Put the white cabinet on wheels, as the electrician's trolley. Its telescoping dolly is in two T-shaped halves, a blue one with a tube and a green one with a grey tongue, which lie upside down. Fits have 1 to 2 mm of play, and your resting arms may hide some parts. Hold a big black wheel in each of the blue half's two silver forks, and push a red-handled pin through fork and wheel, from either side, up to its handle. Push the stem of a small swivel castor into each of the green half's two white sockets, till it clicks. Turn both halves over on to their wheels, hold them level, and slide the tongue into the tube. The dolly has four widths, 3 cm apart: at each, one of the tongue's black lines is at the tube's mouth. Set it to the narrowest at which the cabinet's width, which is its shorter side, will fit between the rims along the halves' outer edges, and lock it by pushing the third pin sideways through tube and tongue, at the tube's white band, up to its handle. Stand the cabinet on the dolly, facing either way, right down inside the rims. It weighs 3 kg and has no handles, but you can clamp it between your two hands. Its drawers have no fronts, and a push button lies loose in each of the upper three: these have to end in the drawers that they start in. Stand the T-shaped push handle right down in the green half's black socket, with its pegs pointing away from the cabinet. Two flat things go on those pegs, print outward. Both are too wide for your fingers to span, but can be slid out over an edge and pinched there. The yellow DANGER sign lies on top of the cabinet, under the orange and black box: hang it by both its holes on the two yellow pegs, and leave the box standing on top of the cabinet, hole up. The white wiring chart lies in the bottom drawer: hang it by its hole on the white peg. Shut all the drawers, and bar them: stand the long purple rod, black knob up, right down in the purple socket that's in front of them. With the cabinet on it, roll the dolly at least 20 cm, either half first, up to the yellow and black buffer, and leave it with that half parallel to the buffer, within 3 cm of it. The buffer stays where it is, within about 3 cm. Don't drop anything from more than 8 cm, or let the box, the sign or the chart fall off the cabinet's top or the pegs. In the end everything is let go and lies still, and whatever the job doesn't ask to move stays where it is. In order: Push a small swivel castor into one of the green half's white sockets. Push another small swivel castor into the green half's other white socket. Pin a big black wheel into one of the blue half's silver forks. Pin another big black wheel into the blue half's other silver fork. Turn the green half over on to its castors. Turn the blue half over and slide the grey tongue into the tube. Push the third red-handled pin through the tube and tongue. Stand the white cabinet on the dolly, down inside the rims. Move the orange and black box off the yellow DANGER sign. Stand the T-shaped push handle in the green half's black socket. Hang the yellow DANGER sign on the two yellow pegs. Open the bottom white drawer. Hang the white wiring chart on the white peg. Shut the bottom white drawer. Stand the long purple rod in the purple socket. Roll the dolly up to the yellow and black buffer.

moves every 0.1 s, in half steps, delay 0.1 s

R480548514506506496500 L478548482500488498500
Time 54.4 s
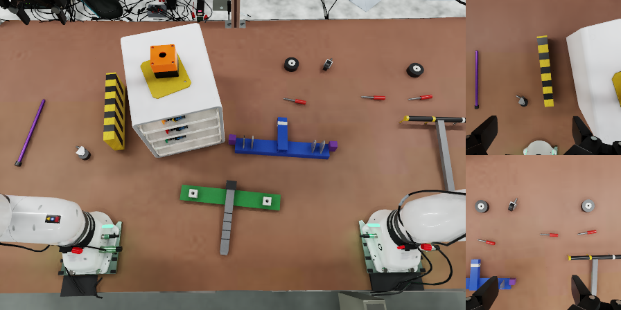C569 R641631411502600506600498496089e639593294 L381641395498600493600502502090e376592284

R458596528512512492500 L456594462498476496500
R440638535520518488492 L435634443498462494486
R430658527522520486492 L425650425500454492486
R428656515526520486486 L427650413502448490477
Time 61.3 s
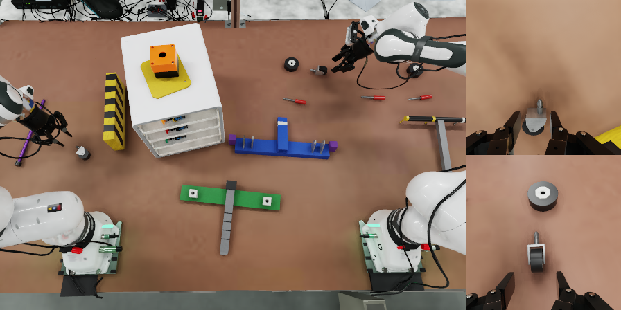C569 R607746446450586510520500598055e683643338 L343742358522597488548500588040e366594292

R484464500502492508500
R486466498500492508500
R488472496500494508500
R494484496500496506500
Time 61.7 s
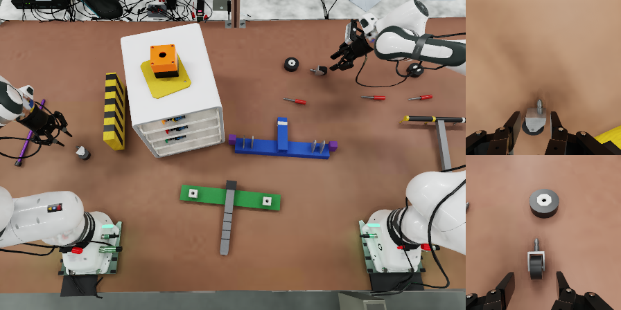C569 R605743447449585510518499598055e683644339 L343742358522597488548500588040e366594292

R498494496
R500502496
R496504496
R496504496
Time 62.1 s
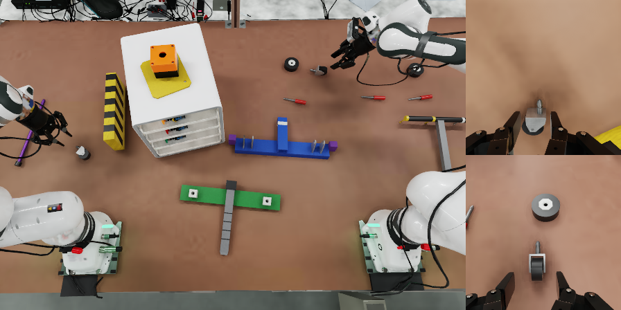C569 R605741447447584509516500599055e684644338 L343742358522597488548500588040e366594292

R496502496
hold
hold
hold
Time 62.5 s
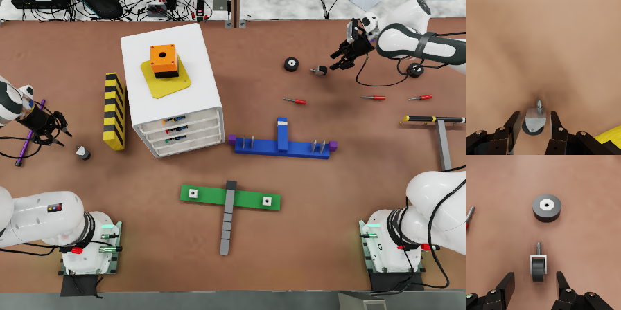C569 R604741446446584509516500599055e684644339 L343742358522597488548500588040e366594292

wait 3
R486524502 L508526496
R474542506500502500500 L516548494
R466556510 L518562492
R466562514 L518570494
R468558518 L514570498
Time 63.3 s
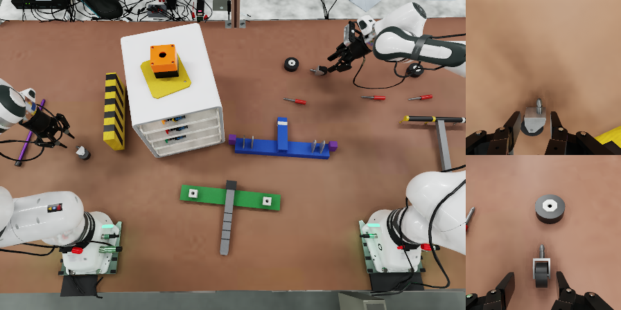C569 R601745445445583508516501599055e684646340 L345745357524597489547498588040e366594293

R476548520 L512564502
R486540524502504496500 L508556502
R492532526502504494500 L506550504
R496530528502504494500 L506544504
